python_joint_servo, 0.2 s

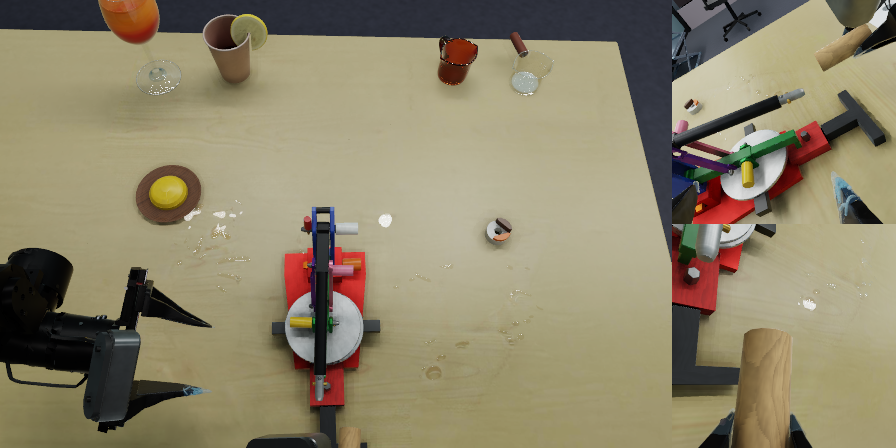R joints 82 118 89 -88 44 84, 162 -23 98, 62 -42 -66, -3 -85 52, 23. L joints 1 101 67 -70 71 133, 280 139 147, -7 -94 -33, -87 21 -44, 69. Camera 158 -11 746, 42 0 -91, -1 -100 0
right.servo_j([1.434, 2.064, 1.557, -1.543, 0.773, 1.465])
right.gripper.move(0.023)
left.servo_j([0.019, 1.760, 1.172, -1.220, 1.234, 2.314])
left.gripper.move(0.069)

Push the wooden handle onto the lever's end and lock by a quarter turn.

right.servo_j([1.476, 2.148, 1.585, -1.540, 0.900, 1.576])
right.gripper.move(0.000)
left.gripper.move(0.070)
